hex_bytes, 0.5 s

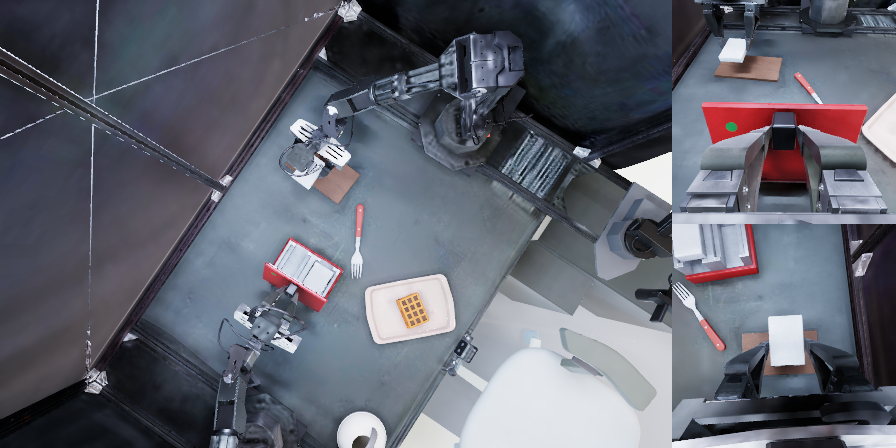R -69 1097 215, -31 85 -43, -79 2 61, 53. L -111 1018 -86, 44 49 75, 86 -1 -50, 22. Camera 1182, -1 100 7, 100 1 0

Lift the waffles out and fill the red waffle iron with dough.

A896039628457A07BACAF8088007FB800800800FFF
